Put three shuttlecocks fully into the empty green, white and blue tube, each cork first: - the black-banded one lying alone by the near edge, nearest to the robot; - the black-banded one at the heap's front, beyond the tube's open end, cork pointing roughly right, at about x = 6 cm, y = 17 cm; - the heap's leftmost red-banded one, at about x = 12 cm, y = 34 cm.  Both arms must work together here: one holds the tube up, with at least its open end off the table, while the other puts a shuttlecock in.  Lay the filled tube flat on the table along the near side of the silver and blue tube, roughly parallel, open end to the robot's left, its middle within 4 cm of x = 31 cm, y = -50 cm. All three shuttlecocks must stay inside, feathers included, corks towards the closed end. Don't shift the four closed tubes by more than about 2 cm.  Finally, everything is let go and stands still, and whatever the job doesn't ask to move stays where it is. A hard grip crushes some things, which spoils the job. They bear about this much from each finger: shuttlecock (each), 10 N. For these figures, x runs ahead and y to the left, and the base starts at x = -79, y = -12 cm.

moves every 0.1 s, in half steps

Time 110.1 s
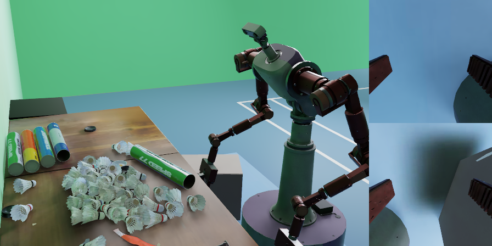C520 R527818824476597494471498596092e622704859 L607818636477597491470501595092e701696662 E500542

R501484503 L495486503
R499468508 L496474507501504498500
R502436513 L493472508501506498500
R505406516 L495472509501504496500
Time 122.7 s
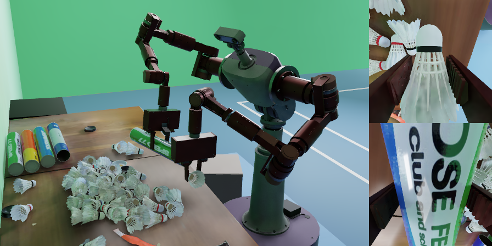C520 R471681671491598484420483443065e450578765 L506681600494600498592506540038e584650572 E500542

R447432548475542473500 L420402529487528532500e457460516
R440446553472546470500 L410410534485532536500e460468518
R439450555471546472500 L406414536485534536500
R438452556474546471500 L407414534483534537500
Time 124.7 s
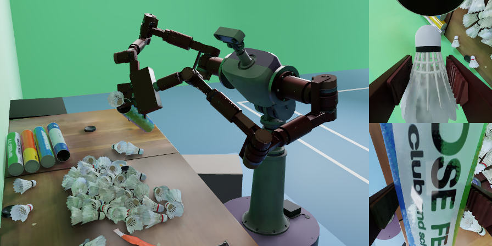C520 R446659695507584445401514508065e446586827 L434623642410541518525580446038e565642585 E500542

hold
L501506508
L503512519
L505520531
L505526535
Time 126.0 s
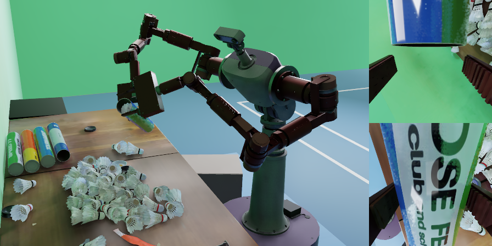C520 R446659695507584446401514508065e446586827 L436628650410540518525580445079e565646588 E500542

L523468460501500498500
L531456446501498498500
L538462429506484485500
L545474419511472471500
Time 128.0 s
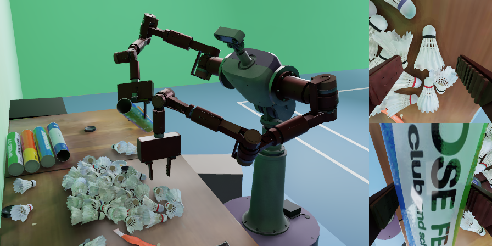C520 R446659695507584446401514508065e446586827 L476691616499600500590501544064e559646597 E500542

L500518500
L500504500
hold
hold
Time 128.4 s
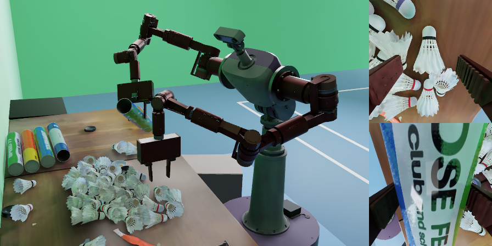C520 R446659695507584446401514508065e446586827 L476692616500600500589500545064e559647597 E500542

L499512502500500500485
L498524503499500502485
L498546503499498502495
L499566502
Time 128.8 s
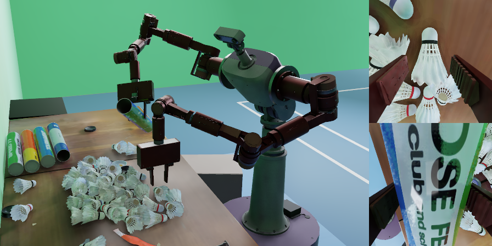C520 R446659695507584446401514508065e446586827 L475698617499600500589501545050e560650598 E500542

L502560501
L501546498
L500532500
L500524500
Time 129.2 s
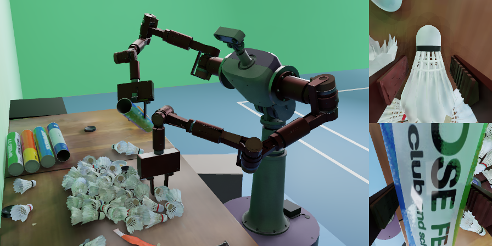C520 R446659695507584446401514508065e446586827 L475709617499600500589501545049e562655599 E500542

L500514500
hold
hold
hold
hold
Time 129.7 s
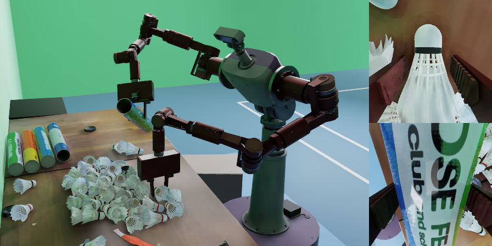C520 R446659695507584446401514508065e446586827 L475710617499600500589501545049e562656599 E500542

L501498498500500500486
L500498500500500500486
L500500500500500500495
hold
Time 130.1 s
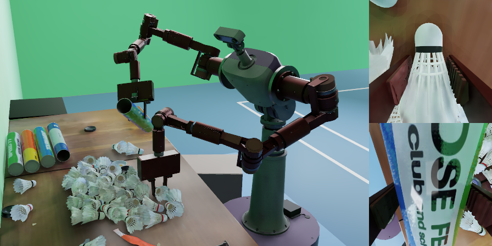C520 R446659695507584446401514508065e446586827 L475710617499600500589501546039e562655599 E500542

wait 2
L500484500500500500507
L500468500
L498434499
L498404499
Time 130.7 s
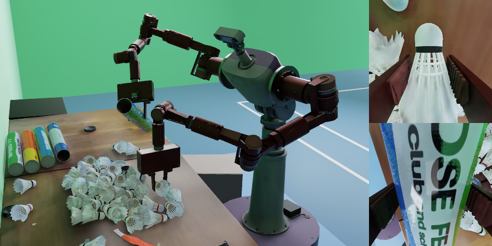C520 R446659695507584446401514508065e446586827 L475703616500600499589501546039e561652598 E500542

L490382503498506506500
L483372503495512511500
L463378508489524526500
L446386514484536540500
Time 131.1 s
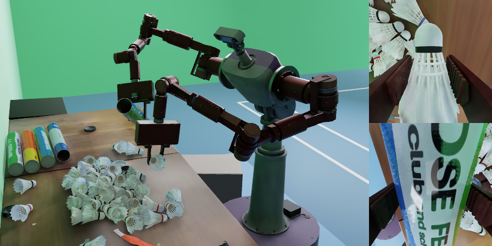C520 R446659695507584446401514508065e446586827 L470675618485599495593516532039e558640596 E500542

L442394516483540542500
L442398513482538543500
L441400515483538545500
L441400515483540545500
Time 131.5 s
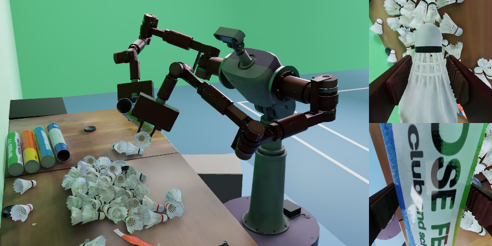C520 R446659695507584446401514508065e446586827 L458655622455589492589545503039e560636591 E500542

L441398515482540543500
L442400516482540543500
L441400517483540545500
L442400516485538543500
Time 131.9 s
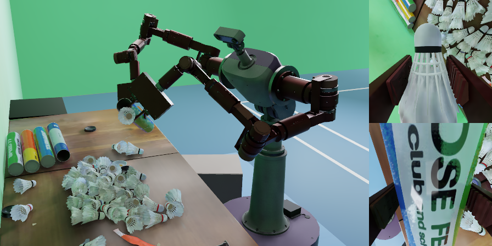C520 R446659695507584446401514508065e446586827 L444631626424565502561572466039e563635586 E500542

L445416533485538543500
L448432549482540543500
L466486574487530532500
L485536592493518520500e497564532
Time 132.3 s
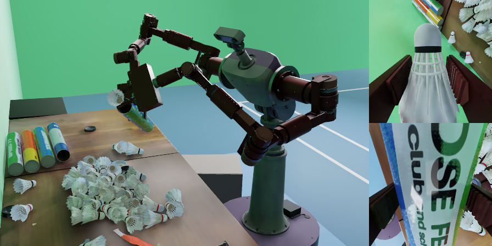C520 R446659695507584446401514508065e446586827 L435619635411544515530579447039e565639585 E500542

L499544578497508508500e494552533
L507538556
L507526542
L504522532
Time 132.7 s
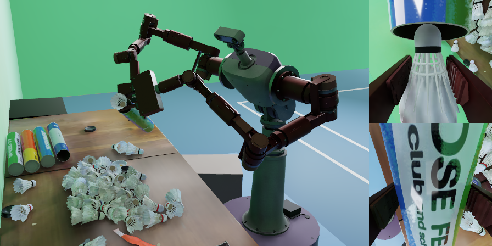C520 R446659695507584446401514508065e446586827 L435628650411541518526580446039e564648591 E500542

L501510516
L502502504
hold
hold
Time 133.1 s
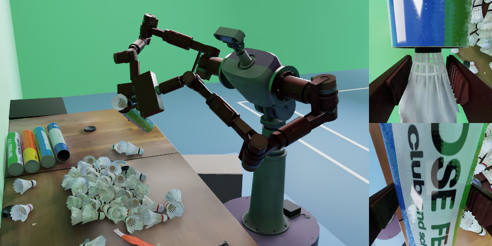C520 R446659695507584446401514508065e446586827 L436629651411541518525580445039e564649591 E500542

hold
hold
L500500500499500502540
L498498499499500502540
L498498499500500500520
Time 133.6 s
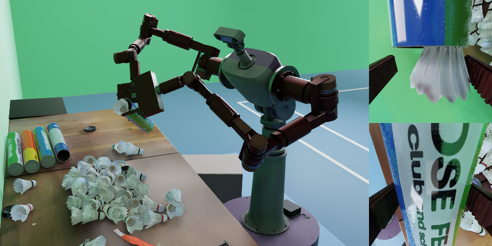C520 R446659695507584446401514508065e446586827 L436629651410541518525580445078e564649591 E500542

hold
L506490487
L513480478
L524464456500502497500
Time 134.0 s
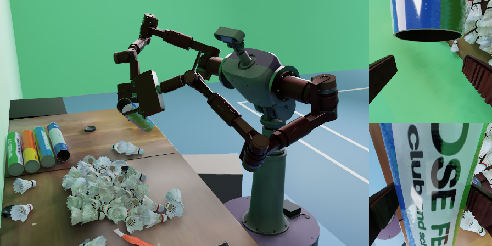C520 R446659695507584446401514508065e446586827 L438627648411541518526580445079e565647589 E500542

L534452438498502496500
L547466418492506477500
L556484403483512459500
L555516404484514457486
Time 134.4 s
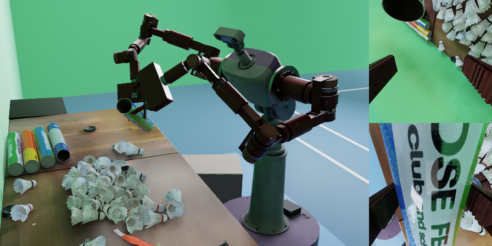C520 R446659695507584446401514508065e446586827 L448622630423560520537568436074e568634580 E500542

L550548401484512457486
L546576403486510461495
L543582408487508466500
L540588408487508466500
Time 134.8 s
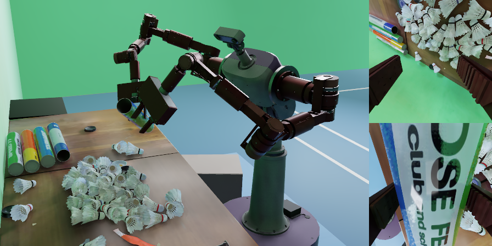C520 R446659695507584446401514508065e446586827 L458638610445582517548548426066e571628576 E500542

L540586411487510466500e502506501
L542590409487508466500e498508503
L541590414489508468500
L542588409489508468500
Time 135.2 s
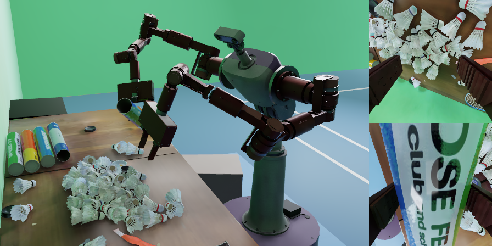C520 R446659695507584446401514508065e446586827 L467658590468594511551527418065e570629576 E500542

L542588409487508466500
L539590413489508468500
L539594417489508468500
L524598448490506476500
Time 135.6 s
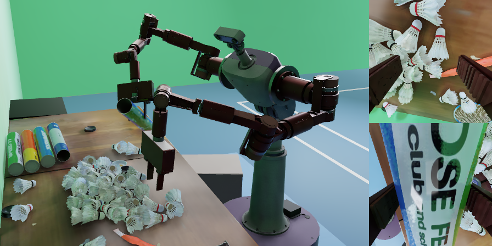C520 R446659695507584446401514508065e446586827 L475675573490599505550509414065e568628579 E500542

L511600478492504484500
L506574492497504490500
L502546497499502494500
L498522499
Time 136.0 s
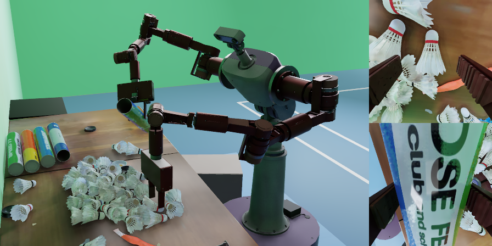C520 R446659695507584446401514508065e446586827 L476692570499600501548502413065e565633583 E500542

L499504502
hold
hold
L498512496500502500485
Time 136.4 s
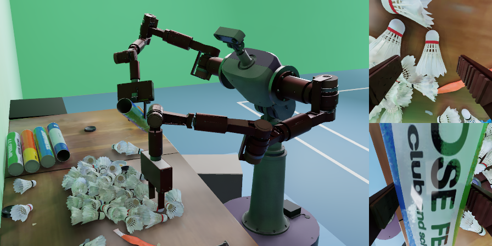C520 R446659695507584446401514508065e446586827 L476692570499600501548502412065e565633583 E500542

L496524495497504500485
L498546496498504499495
L500566497
L500558500
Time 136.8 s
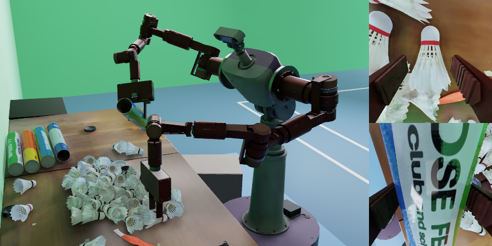C520 R446659695507584446401514508065e446586827 L475702569499600500546501411051e564637585 E500542

L502546501
L502532501
L500526500
L500512500
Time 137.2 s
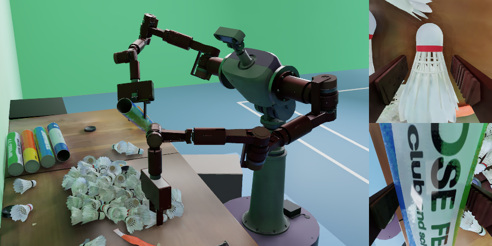C520 R446659695507584446401514508065e446586827 L476710569499600500546501411051e565641586 E500542

hold
hold
hold
L498500499499500502485
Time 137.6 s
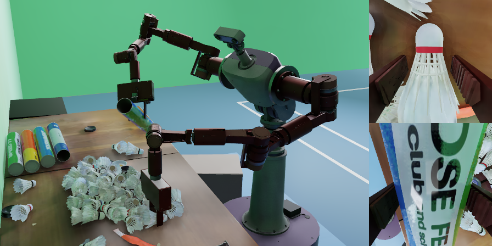C520 R446659695507584446401514508065e446586827 L476710569499600500546501411046e565641586 E500542

L498500499499500502485
L501500498500500500495
hold
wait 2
L500484500
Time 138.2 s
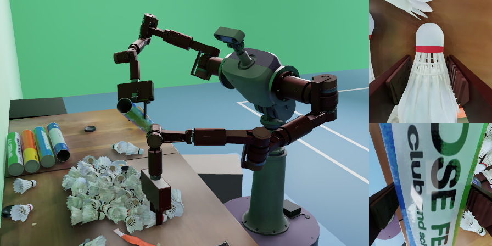C520 R446659695507584446401514508065e446586827 L476710569499600500546501411039e565641586 E500542

L500470500
L498436499
L500408500
L493388507502498504500
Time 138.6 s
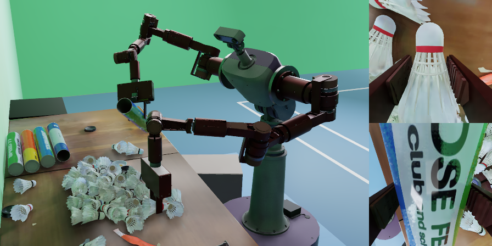C520 R446659695507584446401514508065e446586827 L476695569499600500546500411039e565634584 E500542

L488378514503498510500
L470384540508494520500
L455398564513490531500
L449406572514490536500
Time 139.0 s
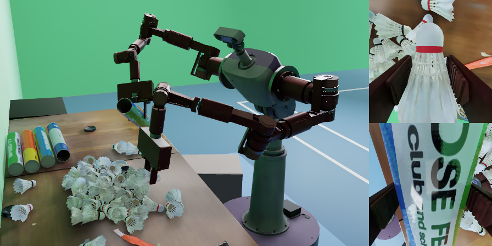C520 R446659695507584446401514508065e446586827 L468672580482598506550515415039e567628580 E500542

L449412572514490536500
L447410575515490538500
L447414575516488536500
L448412578515488538500e498526506
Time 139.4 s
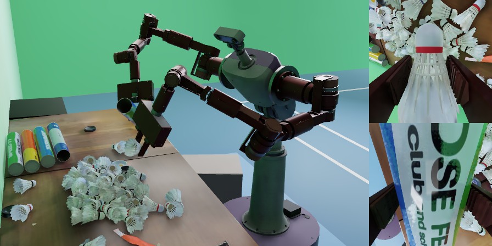C520 R446659695507584446401514508065e446586827 L458654595458589514550536422039e570629577 E500542

L449412576515490538500e495528511
L449416576515490538500
L446412577515490538500
L449412579514490536500
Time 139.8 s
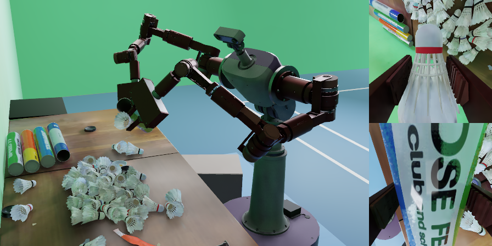C520 R446659695507584446401514508065e446586827 L445633613430569519542561433039e568635580 E500542

L449412579514488536500
L451430590514490536500
L455448598515490535500
L470494601510492527500
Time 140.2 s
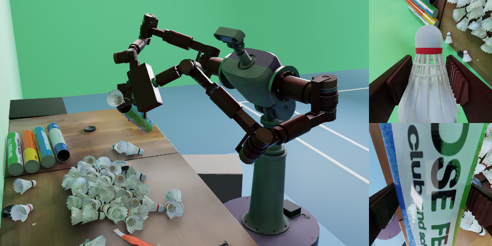C520 R446659695507584446401514508065e446586827 L435619632413546518529577444038e565641586 E500542

L486536600506496519500e492574550
L498544577504498508500e496558541
L505538559
L506526541
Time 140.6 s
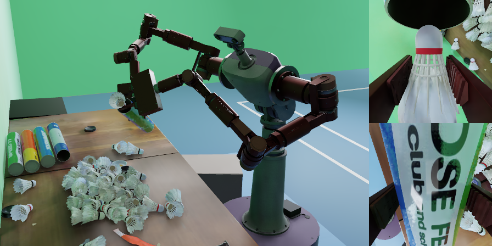C520 R446659695507584446401514508065e446586827 L435627647410540518525580446038e563651594 E500542

L505518531
L502510514
hold
hold
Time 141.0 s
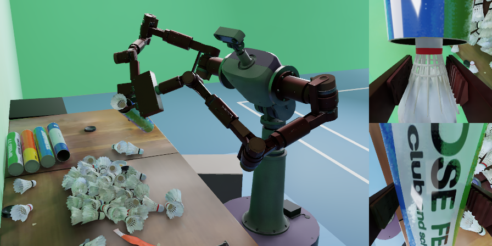C520 R446659695507584446401514508065e446586827 L435629651410541518525580446038e563653595 E500542

hold
L501498498499500502540
L501498498499500502540
L500500500500500500520
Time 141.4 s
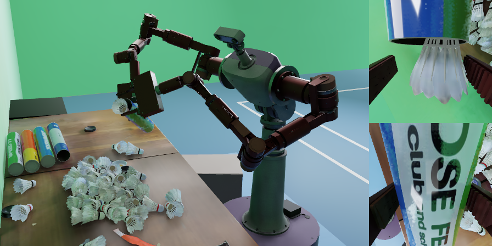C520 R446659695507584446401514508065e446586827 L435629651410540518525580445078e563653595 E500542

L500498500
L506490487
L514482480
L525466464
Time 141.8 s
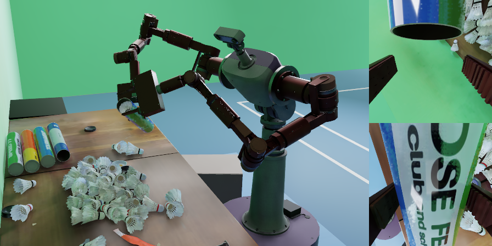C520 R446659695507584446401514508065e446586827 L437626648410540518525580446079e564652593 E500542

L537452450e521476456
L541448445e522474454
L540448443
L528460456
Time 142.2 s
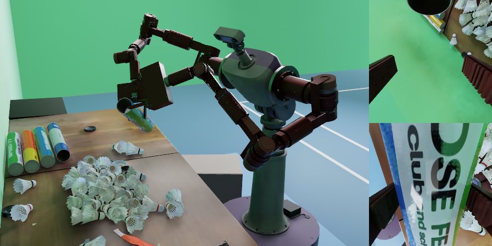C520 R446659695507584446401514508065e446586827 L445616637410540518525580446079e568648585 E500542

L520474472
L510486485
L502496497
hold
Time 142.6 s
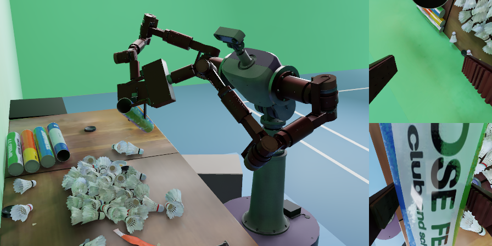C520 R446659695507584446401514508065e446586827 L447614634410540518525580446079e569646583 E500542

hold
hold
hold
R486504510503498502500
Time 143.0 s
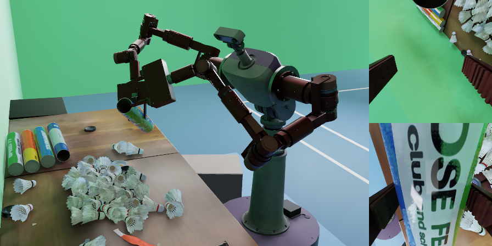C520 R446659695507584446401513508065e446586827 L447614634410540518525580446079e569646583 E500542

R469506520504496505500
R449510535507492507500
R433514546513490509500
R417516556515488510500
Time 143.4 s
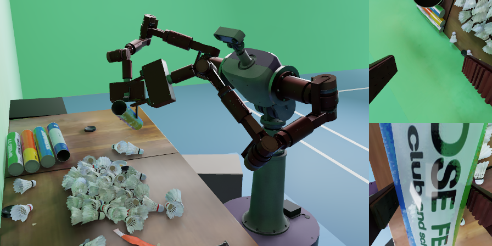C520 R434662703505588452400506501065e446587828 L447614634410540518525580446079e569646583 E500542

R402520566518486513500
R396522571518486513500
R399520568517484514500
R398520568517486514500
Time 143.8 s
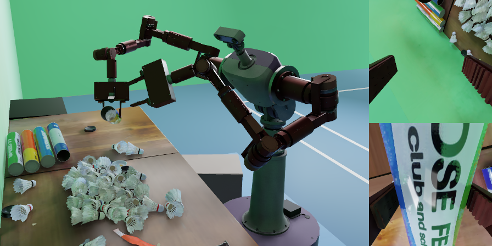C520 R412666718501593464401497489065e445588829 L447614634410540518525580446079e569646583 E500542

R400520569518486513500
R399520571518486513500
R399520568517484514500
R399520568517484514500
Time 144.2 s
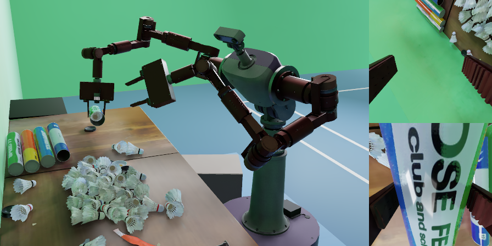C520 R389670734494597477404488476065e444590826 L447614634410540518525580446079e569646583 E500542

R400520569518486513500
R400524569518486513500
R400526566519486515500
R417546552514488512500
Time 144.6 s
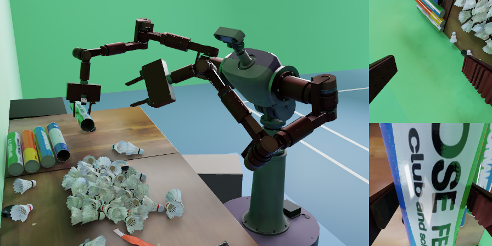C520 R368676749486598489408482464065e442592821 L447614634410540518525580446079e569646583 E500542

R432566538510490507500
R459580517507496505500
R480586501
R490582498
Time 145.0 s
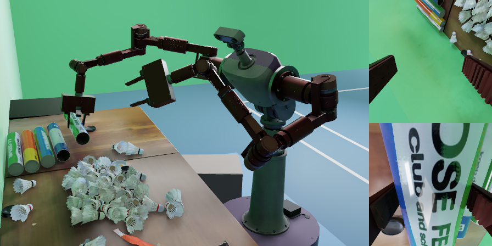C520 R360693752483598492410481461065e439599817 L447614634410540518525580446079e569646583 E500542

R491576499
R496556499
R500538500
R500526500
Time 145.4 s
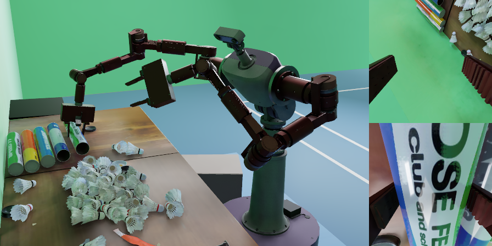C520 R359704752483598493410481461065e437604814 L447614634410540518525580446079e569646583 E500542

R500522500
R501512498
hold
hold
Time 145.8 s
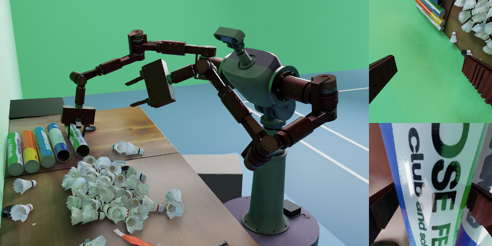C520 R359706752483598493410481460065e437605814 L447614634410540518525580446079e569646583 E500542

hold
hold
R500498500500500500516
R500498500500500500516
R498498499500500500505
